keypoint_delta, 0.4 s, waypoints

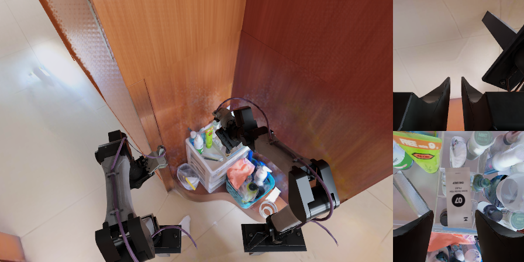R 113 806 512, -42 72 55, 70 -12 70, 54. L -232 777 302, 23 97 10, 47 -2 -88, 13. Camera 1160, -2 82 57, 100 2 0

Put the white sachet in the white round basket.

R499513518491498494495499503 L500500500498501504502500496
